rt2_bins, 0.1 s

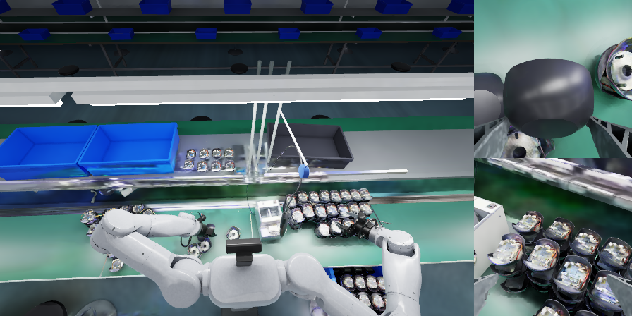R 256 -502 295, 72 38 -57, 49 -87 4, 82. L 271 167 98, 16 -33 -93, -31 -91 27, 58. Camera -112 36 1226, 63 -3 -77, -4 -100 1

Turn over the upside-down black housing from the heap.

0 128 128 128 128 128 128 1 142 124 125 121 106 121 98
